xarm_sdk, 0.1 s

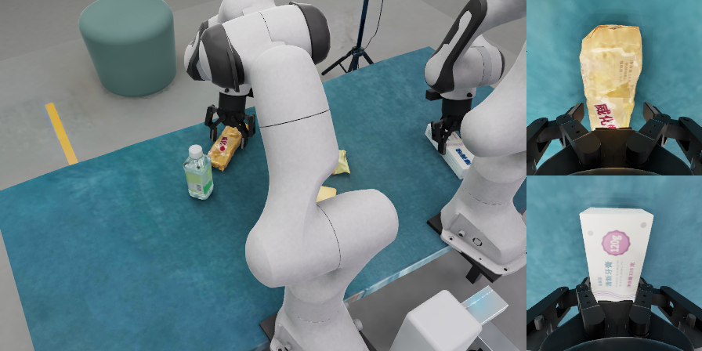R 201 -406 27, -33 10 -94, -27 -96 -1, 54. L 569 117 22, -22 28 -93, -80 -59 1, 85. Camera -314 567 955, 57 -37 -74, -54 -84 0
right.set_servo_cartesian([201.0, -405.7, 27.5, -179.7, 20.1, -15.4])
right.set_gripper_position(544)
left.set_servo_cartesian([568.6, 116.6, 21.7, 179.5, 20.9, -53.7])
left.set_gripper_position(850)

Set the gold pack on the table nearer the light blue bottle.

right.set_servo_cartesian([200.8, -406.0, 27.5, -179.7, 20.1, -15.4])
right.set_gripper_position(143)
left.set_servo_cartesian([576.1, 115.6, 18.5, 179.3, 19.9, -55.3])
left.set_gripper_position(450)
